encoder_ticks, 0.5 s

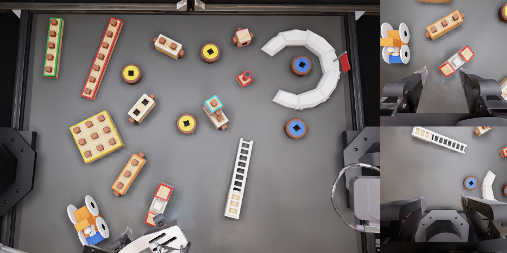R joints 17 -37 33 -9 82 14, -23 -273 245, 6 27 -96, 100 4 8, 50. L joints -22 22 -3 8 85 35, -111 91 122, 23 14 -96, 49 -87 -1, 55. Camera 3 0 712, 14 0 -99, 0 -100 0
2237,1624,2422,1941,2978,2207,50,1797,2295,2012,2142,3016,2447,55

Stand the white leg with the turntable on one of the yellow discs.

2236,1623,2417,1944,2978,2207,50,1960,2505,1670,2171,3113,2595,56
